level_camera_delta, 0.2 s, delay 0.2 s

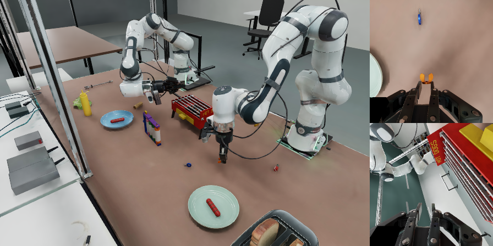R -11 545 1234, 99 -9 5, 5 89 46, 24. L 183 733 815, 10 99 -2, 24 0 97, 20. Camera 806, 0 55 84, 100 0 0

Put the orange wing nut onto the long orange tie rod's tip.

R497513496499501498499 L462436536499487506480
